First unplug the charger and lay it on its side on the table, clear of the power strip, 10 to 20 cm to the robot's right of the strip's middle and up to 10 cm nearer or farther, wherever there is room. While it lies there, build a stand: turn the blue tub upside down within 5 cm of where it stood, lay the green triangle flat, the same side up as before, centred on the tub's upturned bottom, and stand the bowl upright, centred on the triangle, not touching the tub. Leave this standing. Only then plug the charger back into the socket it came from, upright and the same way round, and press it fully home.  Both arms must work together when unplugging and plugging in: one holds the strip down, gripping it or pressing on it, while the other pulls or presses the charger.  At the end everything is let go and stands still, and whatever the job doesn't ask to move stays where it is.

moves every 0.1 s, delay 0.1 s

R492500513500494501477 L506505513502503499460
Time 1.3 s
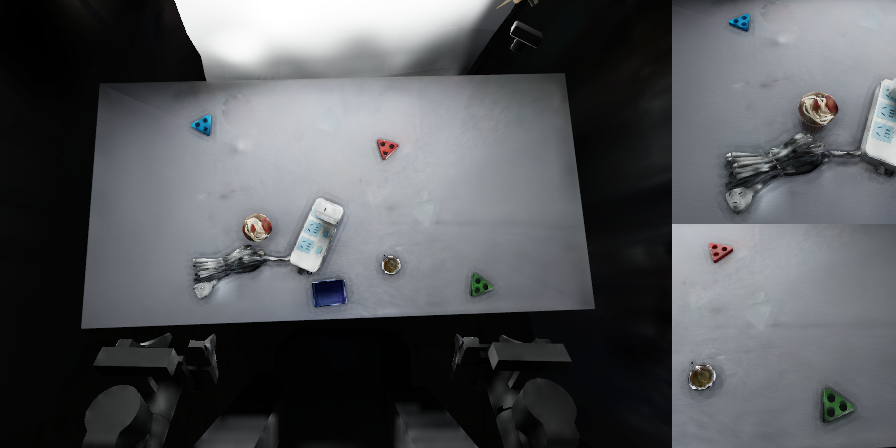C581 R560670229501568573600500499074 L437667230502565576600498498074

R484500525501489502478 L512510526503506499460
R479502533501485502492 L516519530501509498467
R474509533499482502508 L521532530497511498489
R471511533499480502500 L523534530498512499505
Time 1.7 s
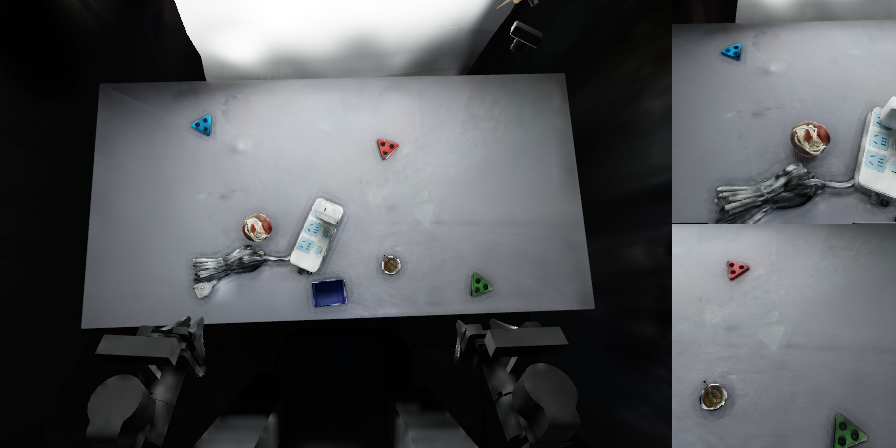C581 R556669238493565576600501509051 L440666240507557582600497494026

R471509532499481503500 L523535527498513499500
R470511531500481503500 L524540524497513499500
R469511532500480503500 L525546523497514499500
R469513529500480503500 L525548520496514500500
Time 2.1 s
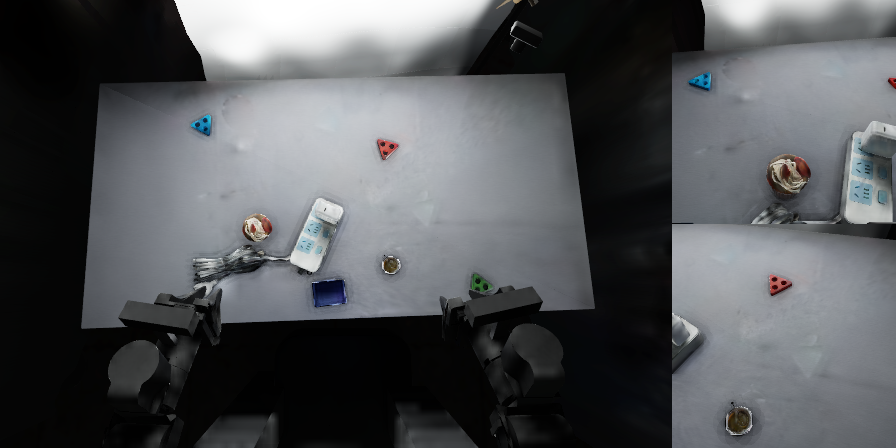C581 R548670250478563574596503526051 L447669252517550585598496483026

R469515529501480503500 L526553517495514500500
R468516529501480503500 L527553517497514500500
R469516527501480502500 L527553515497514500500
R468519526501480502500 L528557512496515501500
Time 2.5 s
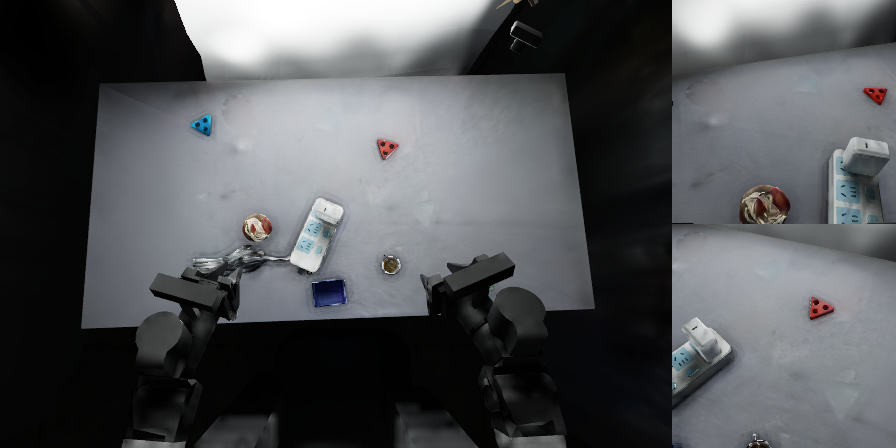C581 R540672260463560571590505543051 L454676262528544585596496471026

R468520526502480503500 L528559511496515501500
R469520524502481503500 L528558508496515501500
R468523522502481503500 L529560505497515501500
R467524522502480503500 L530561503498516501500
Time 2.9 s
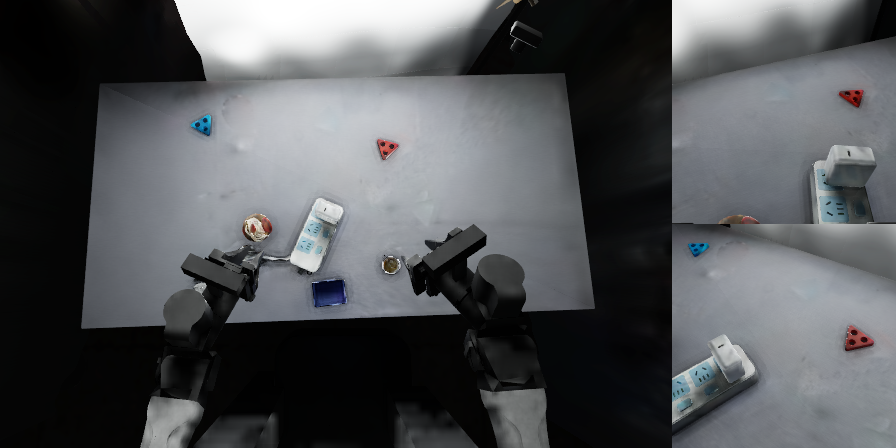C581 R532676269449555566581505558051 L462685269539538584591498459026

R468524520502481503500 L529561500497515501500
R467527520503480503500 L528563496496515501500
R466529520503479504500 L527561494497515501500
R469528516503481503500 L523556491497513502500
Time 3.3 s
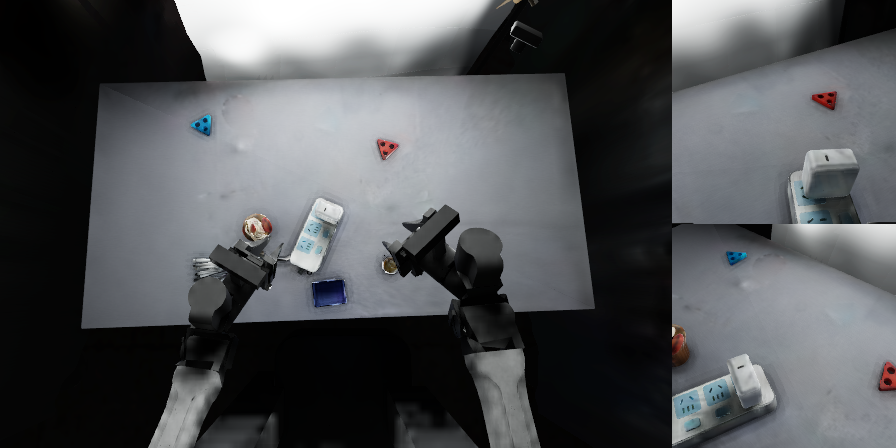C581 R523681277436550559569504572051 L471694274550532580585500447026

R469531513503481504500 L518550488495510502500
R470530511503482504500 L513543486494508502500
R471529510503483504500 L510538487495507502500
R479525505501487502500 L506536488495505502500
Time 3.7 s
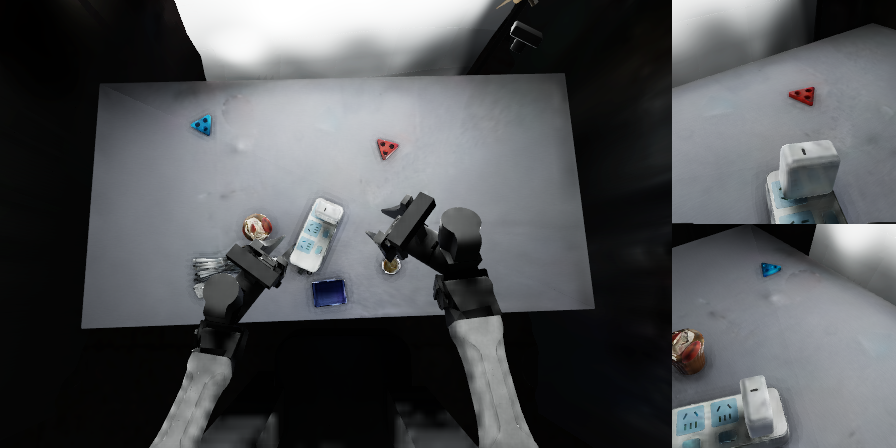C581 R515687283425544550556502583051 L475699274556529577581502441026

R482523503500489502500 L504536487493504502500
R483520503501490502500 L503535486492503502500
R484522503501490502500 L503533487493503502500
R485524502500491502500 L502532487493502503500
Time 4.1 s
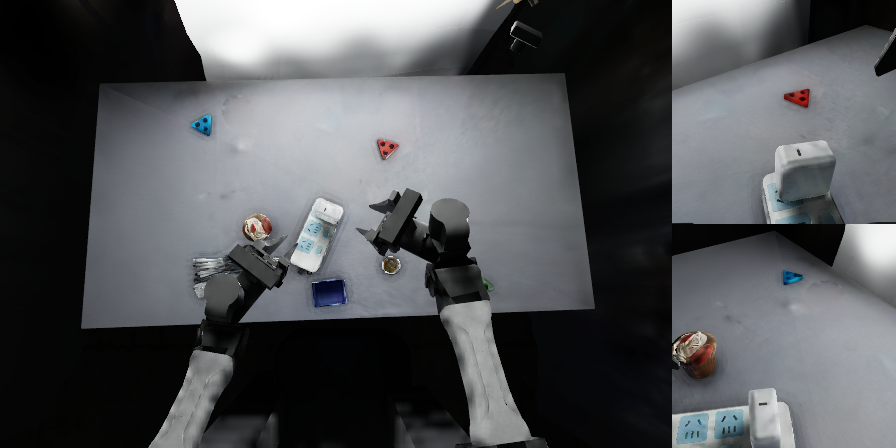C581 R511689284421541545550500587051 L475700274557529577580502440026

R487524501499492502500 L502533487493502503500
R488522501499493501500 L502528489494502502500
R489520501499494501500 L501517493496501501500
R488520500499494501500 L500505498
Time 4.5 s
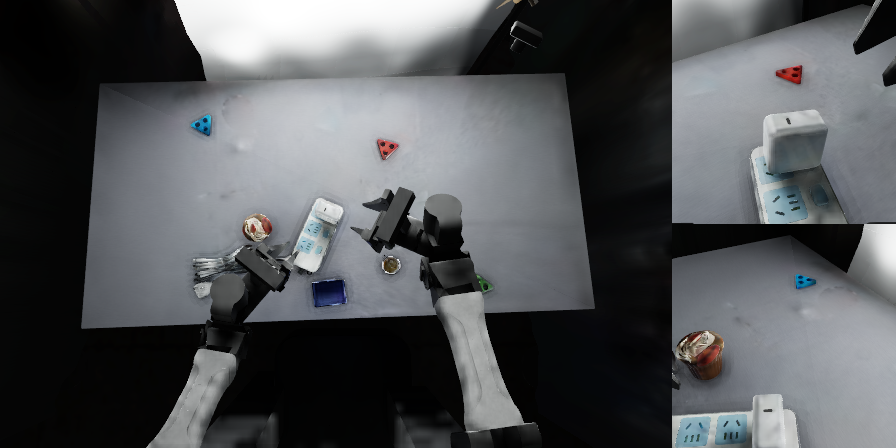C581 R509692285418539541544499590051 L476708271558534574579500439026

R489521500499494501500
R491520499499495501500 L500498500
R493519499498496500500
R495517498497497500500
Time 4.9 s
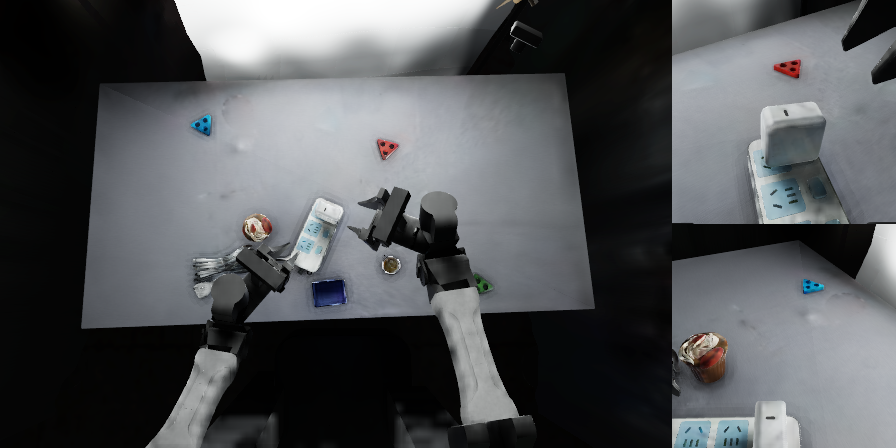C581 R507693286416537539541497591051 L476708271558535574579500438026

R495517498497498500500
R496519497496498500500 L500498500
R496519496496498500500 L500498501
R496517497496498500500 L500498501
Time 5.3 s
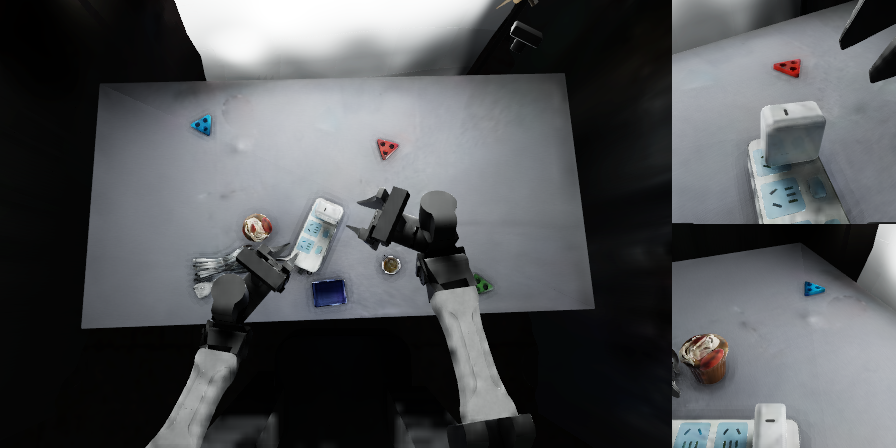C581 R506695286415537538540498592051 L476709271558535574579500438026

R498511497 L500498501
R499505498 L500498501
L500498501
L500498501
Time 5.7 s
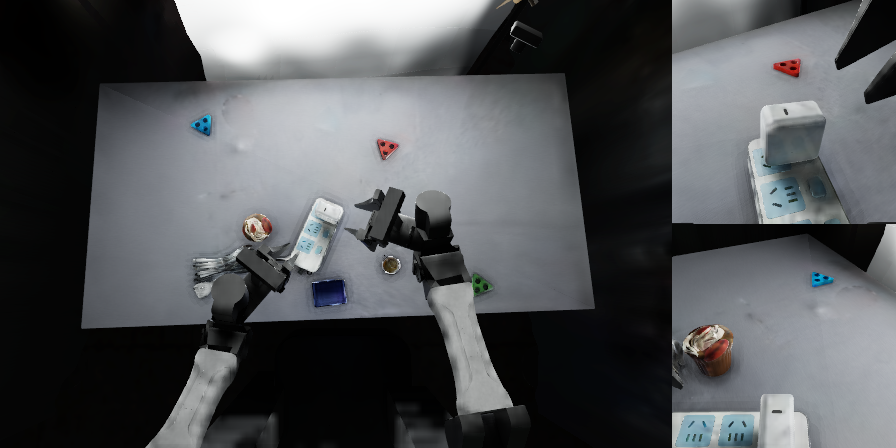C581 R505698286415538536539500592051 L476709271558535574579500438026

L500498501
L500498501
L500498501
L500498501
L500498501
L500498501
L500498501
L500498501
L500498501
L500498501
L500498501
hold
L500498501
L500498501
L508500510
L516501520502500500500
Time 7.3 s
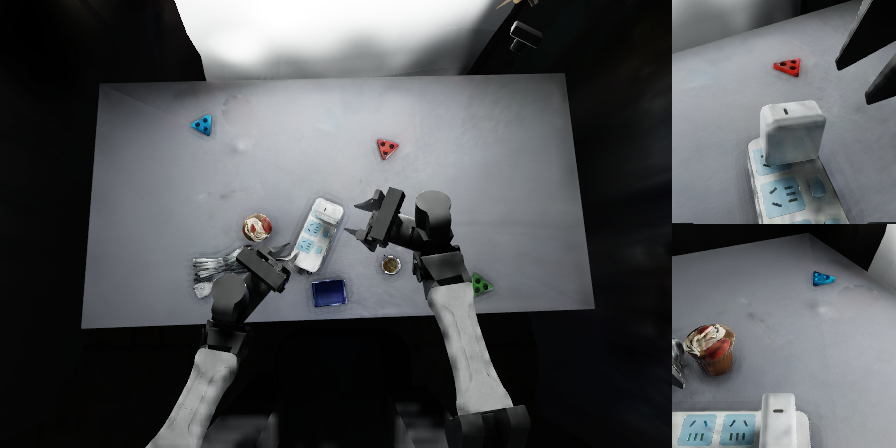C581 R505698285415538535539500592051 L476708271558535573579500438026

L523504528503500499500
L523513528502499500500
L520519526
L517519525499497500500
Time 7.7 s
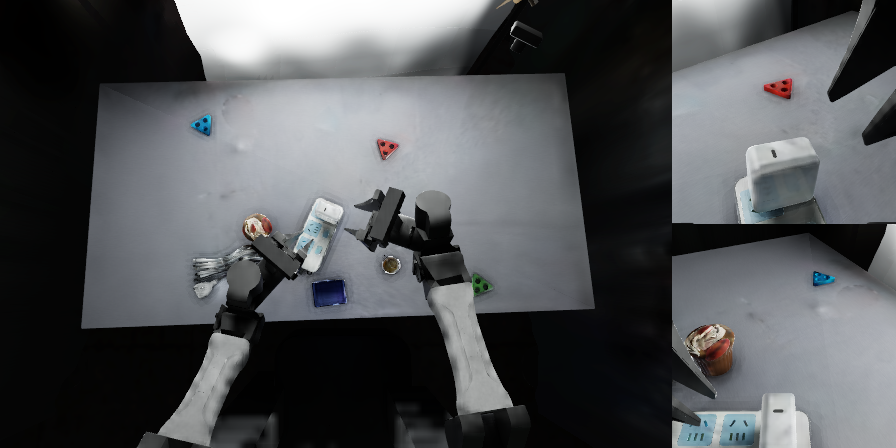C581 R505698285415538535539500592051 L484708278561532573576502436026

L511517519499497500500
L505516513498497500500
L500519506496497500500
L498522504496497501500
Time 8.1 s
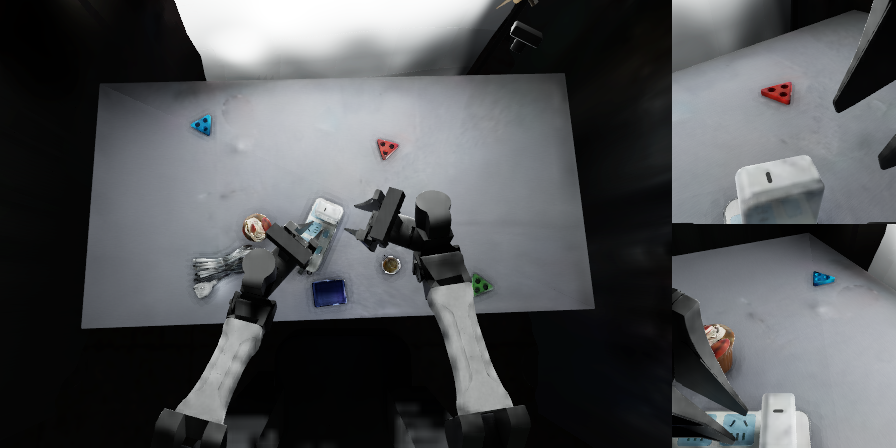C581 R505698285415538535539500592051 L489711284561532573577502436026

L497525500495497501500
L497526498495497501500
L496525495495498501500
L496527492494498501500
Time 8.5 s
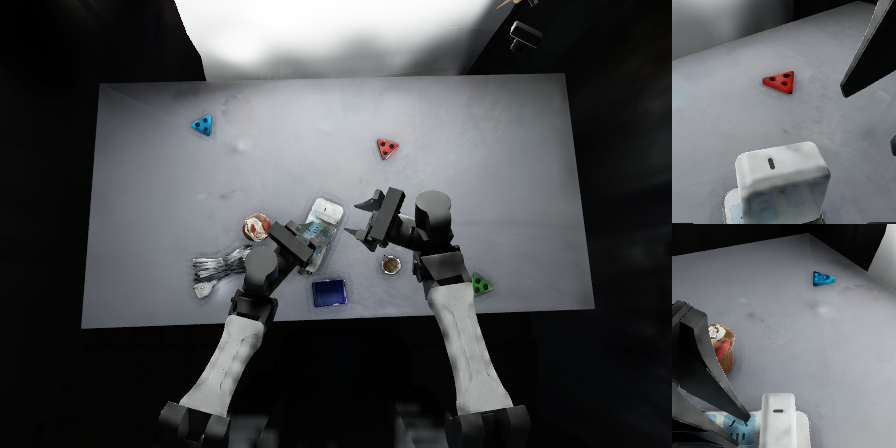C581 R505698285415538535539500592051 L488714283560534573577501436026

L496525492494498501500
L496525492494498501500
R489508505502500500500 L496525492495498501500
R479518510 L496525492495498501500
R470527513502500500500 L496525493494498501500
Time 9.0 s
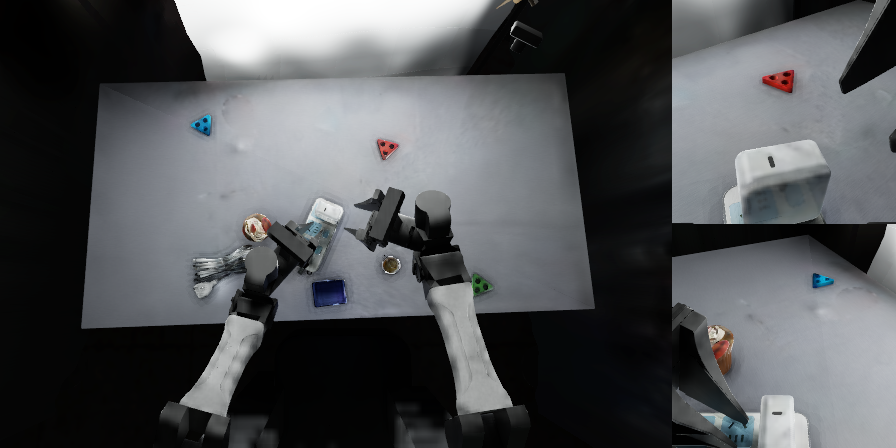C581 R504697287414536536538496593051 L488715283560534573577500436026

R475532508 L496521494495498501500
R479533506496502499500 L496525492494498502500
R484526509496503500500 L495531490492498502500
R485520511498504500500 L495536488491498503500
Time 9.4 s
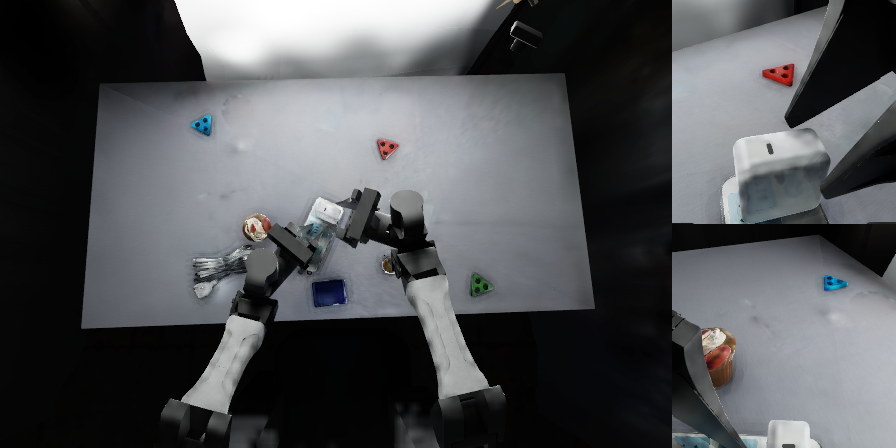C581 R495705289414537534536497593051 L488716283559534573577500437026

R488517508497503500500 L495538487490499503500
R491516505497503499500 L494542485489499503500
R493514504497502499500 L494545484488499503500
R496514503497503499500 L493548483488498504500
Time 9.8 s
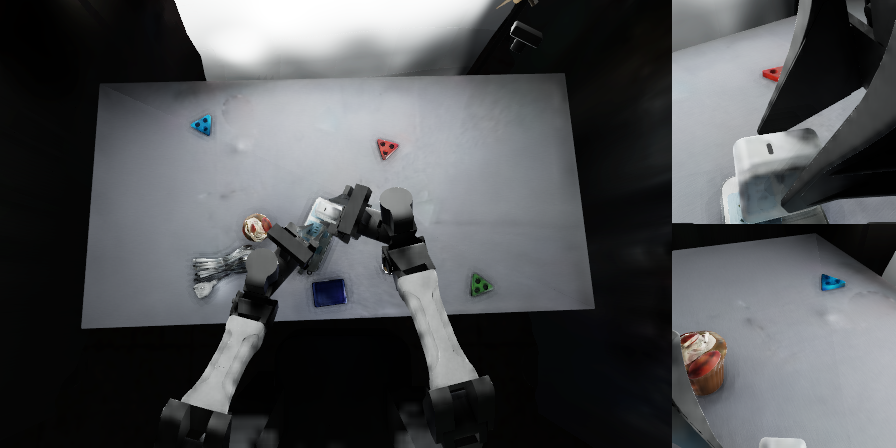C581 R492707291414536535537497593051 L488716283559534573577500437026

R497515502496502499500 L493551482487498504500
R497516501496502500500 L493553480486498504500
R496516501496502500500 L492556479485499504500
R495516501496502500500 L492558478485498504500
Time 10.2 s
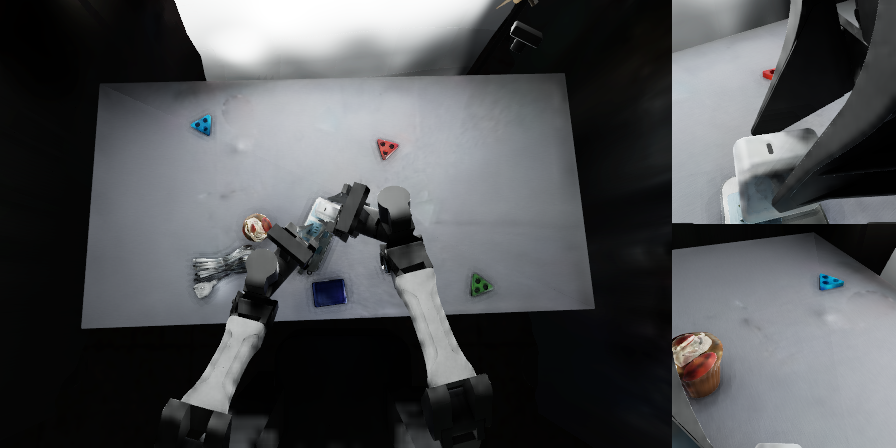C581 R491708291414537535537498593051 L488716283559534573578500437026

R495514501497502499500 L492558478485498505500
R497512501498502499500 L492558478484499505500
R498511501 L492558478485499505500
R499511501 L492557479485499505500
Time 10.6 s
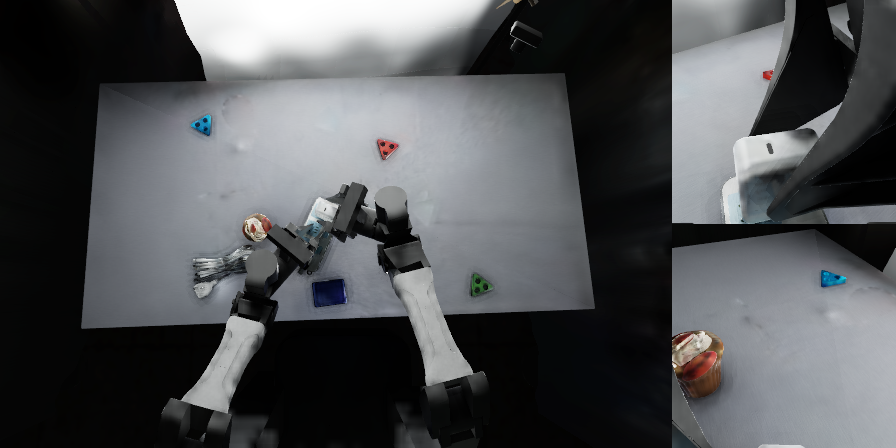C581 R490709291414537535537498593051 L488716283559533573578500437026

R499511501 L492557479485499505500
R499510501 L492557479485499505500
R499508500 L492557479485499505500
R499504500 L492557479485499505500
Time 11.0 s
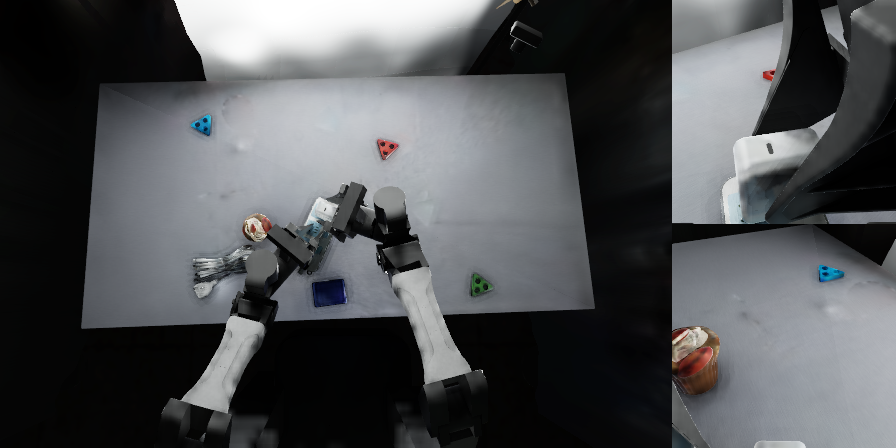C581 R490711291415539536539499592051 L488716283559533573578500437026

L492557479485499505500
L492557479485499505500
L492557479485499505500
R500500500500500500460 L492557479485499505500
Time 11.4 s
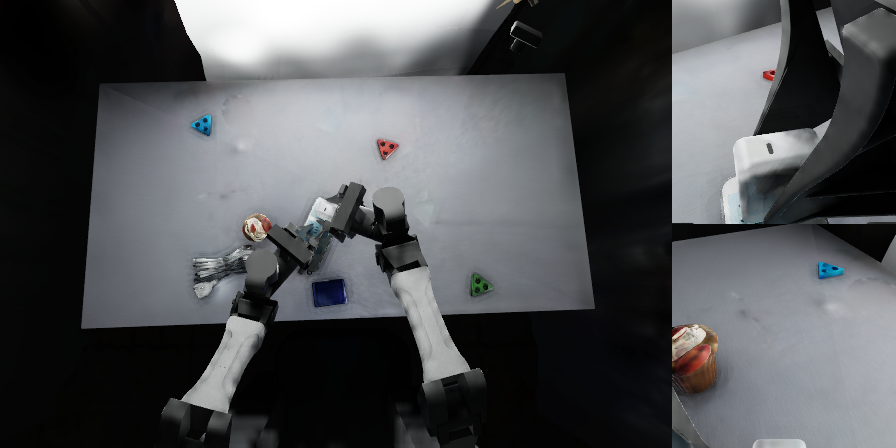C581 R490711292415538536539499592051 L488716283559533573578500437026

R500500500500500500460 L492557479485499505500
R500500500500500500463 L492557479485499505500
R501500500500500500475 L492557479485499505500
R501500500500499500475 L492557479485499505500
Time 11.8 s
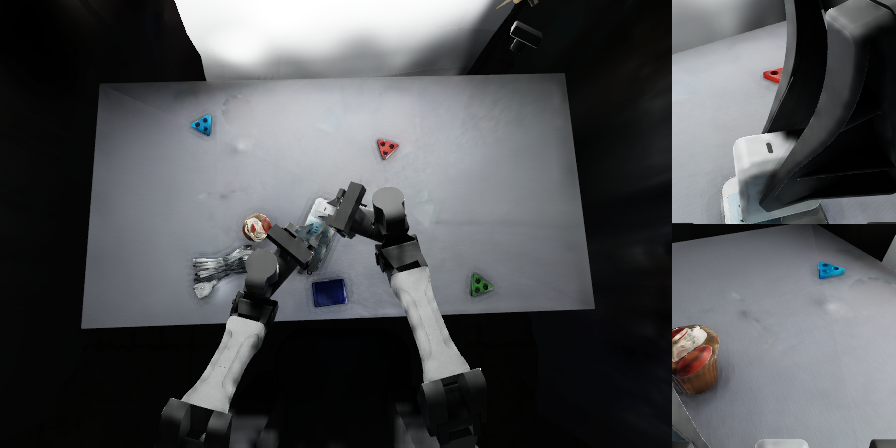C581 R490711291415538536539500592026 L488716283559533573578500437026

R501500500500499500475 L492557479485499505500
L492557479485499505500
L492557478485499505500
L492557479485499505500
L492557479485499505500
L492557479485499505500
L492557479485499505500
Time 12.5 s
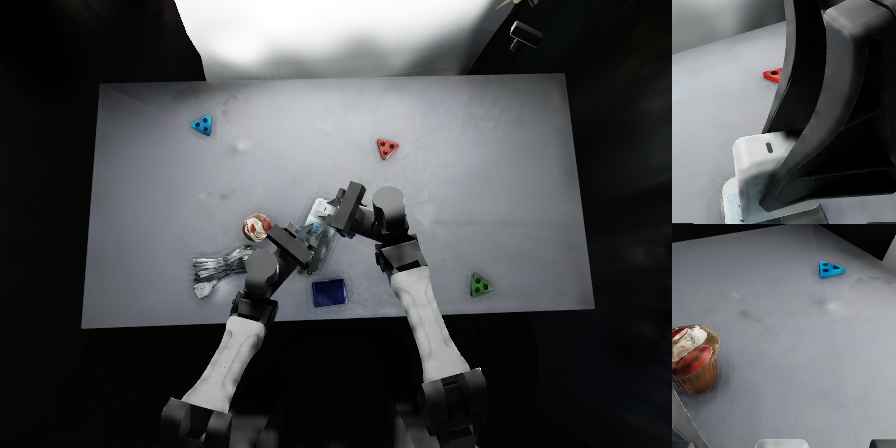C581 R490711291415539536539501592026 L488716283559533573578500437026

R499495500502499500490 L492557478485499505500
R499490501503500501490 L492557479485499505500
R499485502504500501490 L492557479485499505500
R499480502504500501490 L492557479485499505500
R499475503505500502490 L492557478485499505500
R499469503506500502490 L492557479485499505500
R499464504507500502490 L492557479485499505500
R498459504508500502490 L492557479485499505500
R498454504509500503490 L492557479485499505500
R498449505510500503490 L492557479485499505500
R499449505510500503490 L492557479485499505500
R499449505510500503490 L492557479485499505500
R498449505510500503490 L492557479485499505500
R498449505510500503490 L492557479485499505500
R498449505510500503490 L492557479485499505500
R499450505510500503490 L492557478485499505500
R499451505510500503490 L492557479485499505500
R498452504510500503490 L492557478485499505500
R498454504509499503490 L492557478485499505500
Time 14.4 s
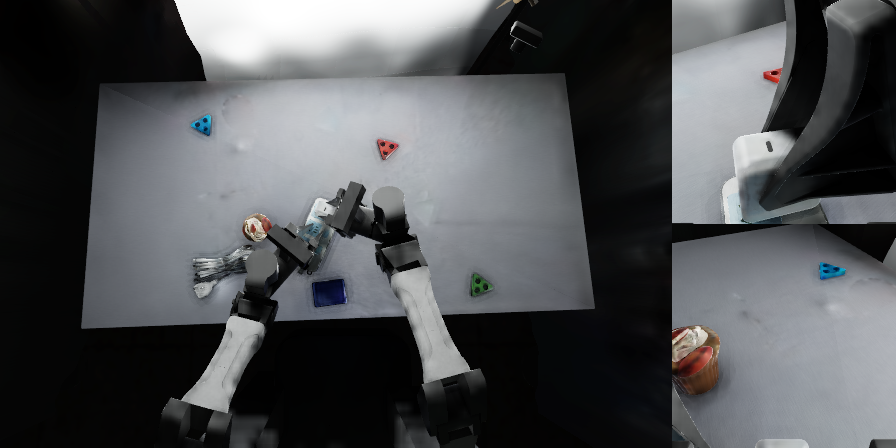C581 R490711291415538536539500592026 L488716283559533574578500437026

R498456503509499503490 L492557478485499505500
R499479502505500501490 L493557478485499505500
R501529496493500498490 L493557478485500505500
R502569496485500496490 L493557478485500505500
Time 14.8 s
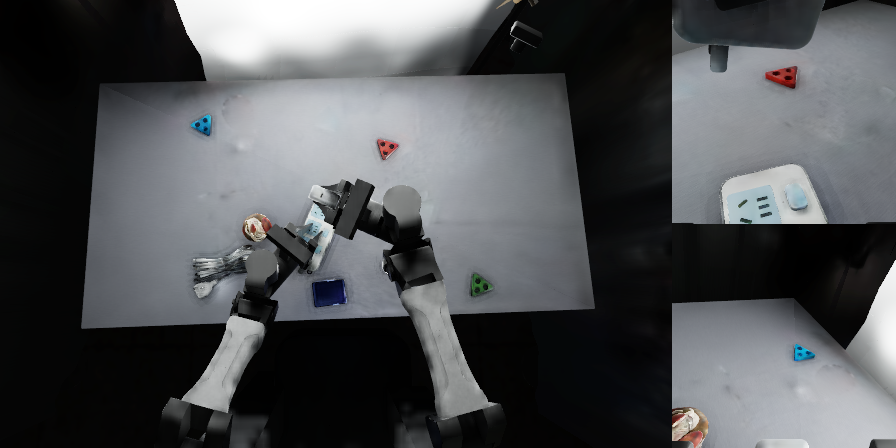C581 R489679294413524542539481590026 L488716283559533574578500438026

R501576497484500496490 L493557477485500505500
R501569497486500496490 L493557478485499505500
R501554497489500497490 L493557477484500505500
R501531498494500498490 L493557477484500505500
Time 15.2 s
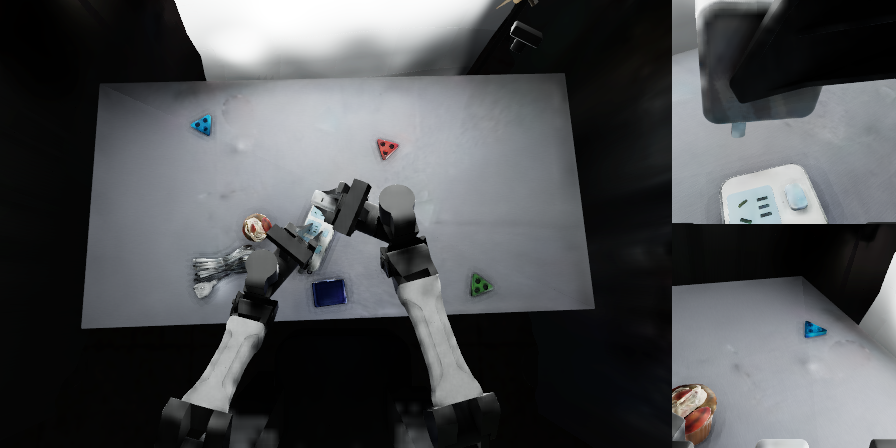C581 R489696293413532539538492592026 L488716283559533574578500438026

R500509500 L493557478485500505500
R500497501 L493557478485500505500
R500496502 L493557477485500505500
R500496501 L493557478485500505500
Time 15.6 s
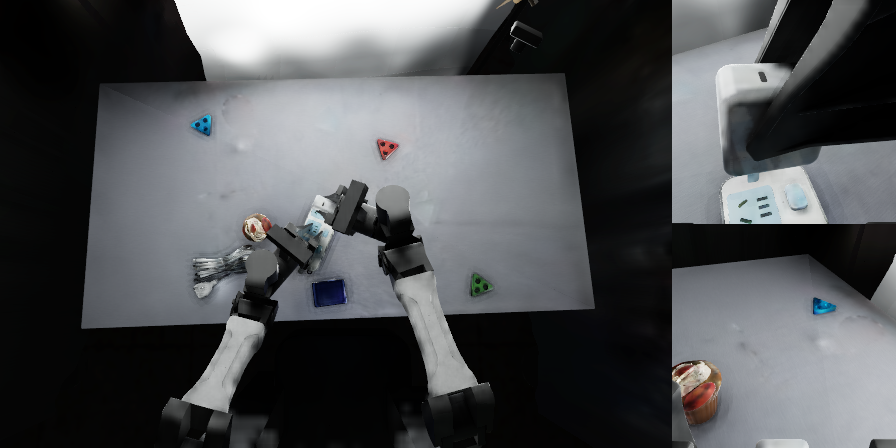C581 R489699292414533538538493592026 L488716283559533574578500438026

R500496501 L493557478485499505500
R500496501 L493557477485500505500
R500496501 L493557477484500505500
R500496501 L493557477484499505500
R500496501 L493557478485499505500
R499496501 L493557478485500505500
R500496501 L493557477484500505500
R500496501 L493557478485500505500
R500496501 L493557478485500505500
R500496501 L493557477485500505500
R500496501 L493557477485500505500
R503497500495503502490 L494542481488500504500
R506499499489506503490 L495528484491500503500
R506499498487507503490 L495523485492500503500
R509498499485509504490 L496509489495500502500
R512498500484511505490 L497494492498500501500
R512498501485511504490 L498490493499500501500
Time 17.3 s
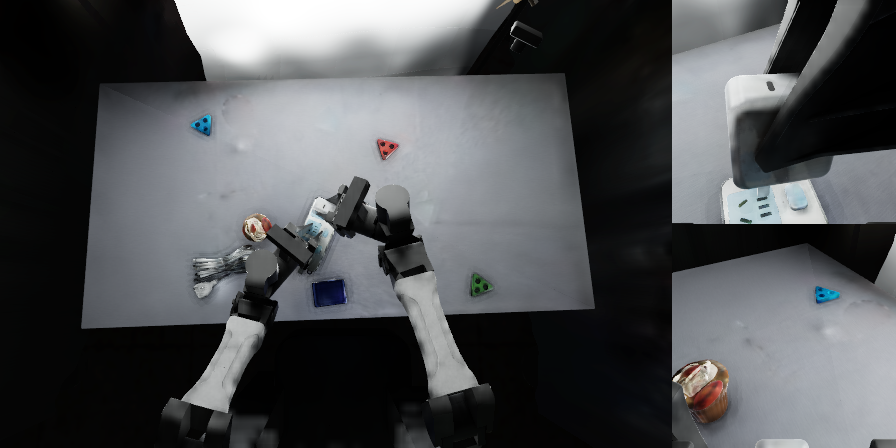C581 R490700290415536538543507590026 L488716283559534574578500438026

R513499501484512504490 L499477497503500500500
R513498500483512505490 L501462501507501499500
R511495501485511505490 L501458502508501498500
R512495501484512505490 L502443504511501498540
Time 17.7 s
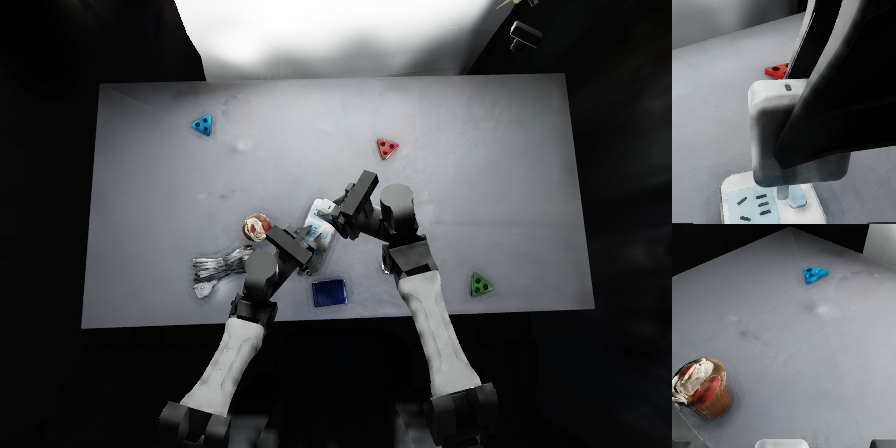C581 R492702289417540539550523583026 L487716282558535573578500438026

R513495501483513505490 L503429505514502498540
R511495501485511505490 L503430506514502499534
R512496501484513505490 L502443500510505505512
R512497501482514506490 L501458495506509512500
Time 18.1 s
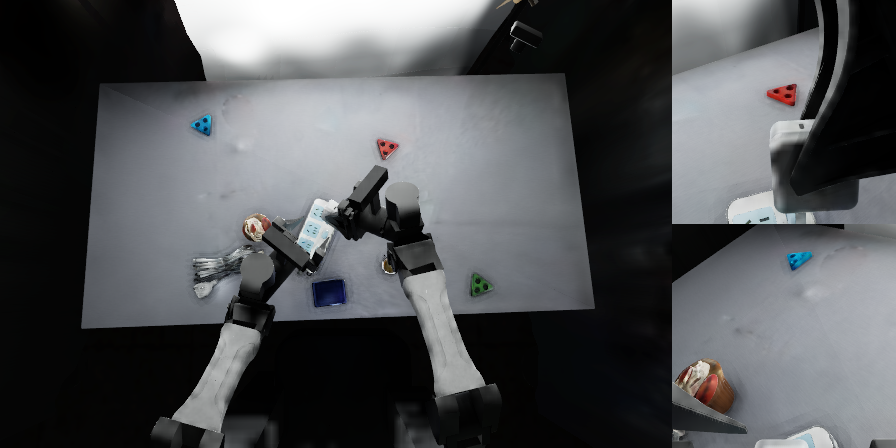C581 R495702288419543540557536574026 L487708281558534574578501438073

R513499499479516506490 L500461493506512516500
R514498500478517506490 L502452495509515517500
R514498500478518507490 L503444494511518516500
R513498501478518507490 L504442494512520514500
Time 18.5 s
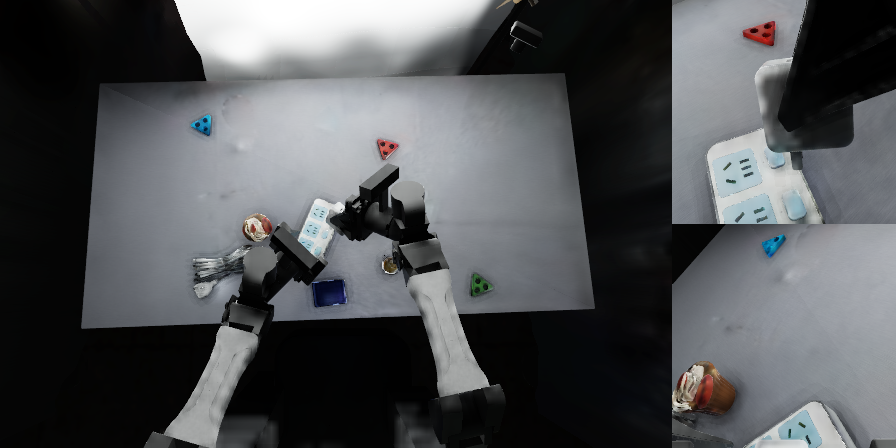C581 R498703287423548541563553556026 L484714272557556561570505429073

R514500500477518507490 L503445491511521513500
R513500500477518507490 L503450488510522512500
R513500502478519507490 L503453486509523511500
R513503501477519506490 L503453485509524510500
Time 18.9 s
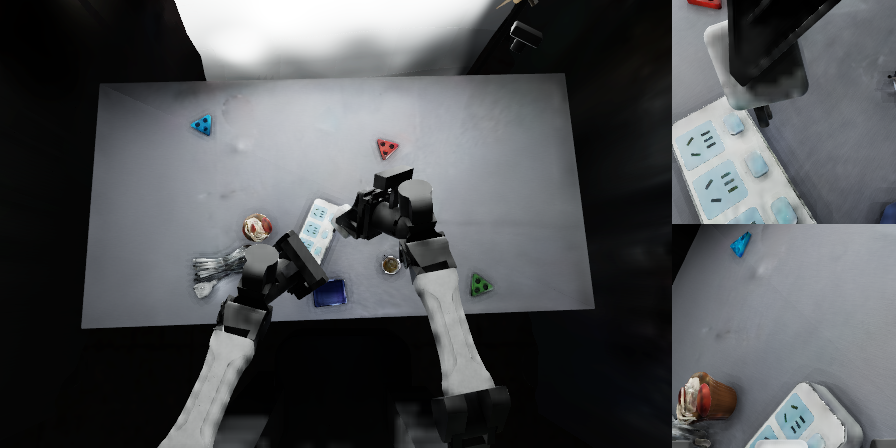C581 R501703286426553542567565536026 L483713264557568546557508418073

R513505501477519506490 L503453485508524508500
R512505502478520507490 L503454484508524506500
R513508503477520507490 L503457484507524505500
R513511501476520506490 L503460482505524503500
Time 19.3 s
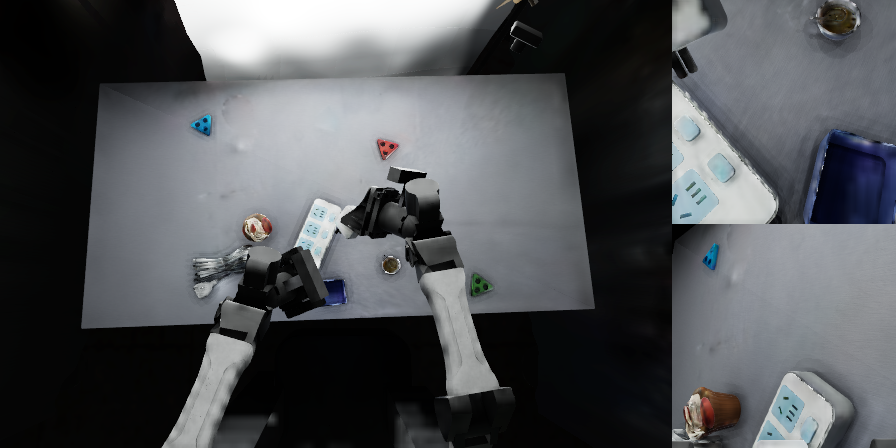C581 R504702285431558542567574508026 L480713250555581522536501407073

R513511501476520506490 L505468487505522501500
R513511503477521506490 L506476493504519499500
R513513503477521506490 L507480499505515498500
R514514503477521506490 L507484504505511497500
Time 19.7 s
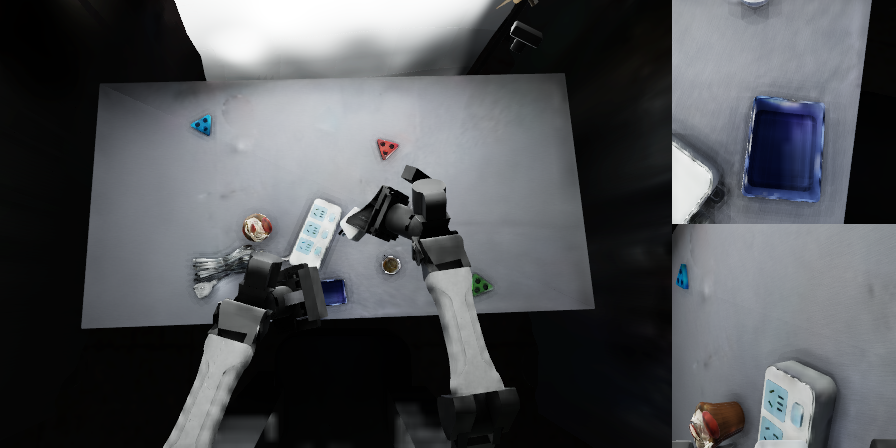C581 R507703284435564541562576481025 L478712242553584507520495402073

R514514504477522506490 L507486508506508497500
R514514504477522506490 L507485509506506497500
R514513504477522505490 L508483510507505496500
R514513504477522505490 L508482511507504496500
